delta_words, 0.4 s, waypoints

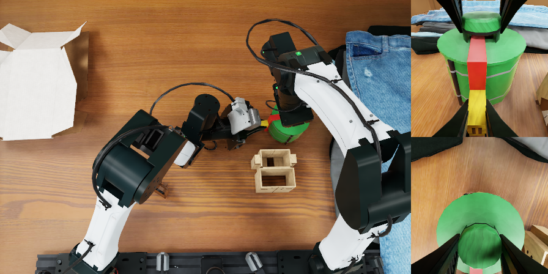R 229 766 321, 27 96 6, 18 1 -98, 38. L 161 823 313, 95 26 18, 18 1 -98, 14. Camera 866, 2 95 32, 100 -2 0

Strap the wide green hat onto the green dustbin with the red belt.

R left 1 up 4 away 2 tipleft 1 close 6 L left 1 up 2 near 4 tipnear 1 close 7
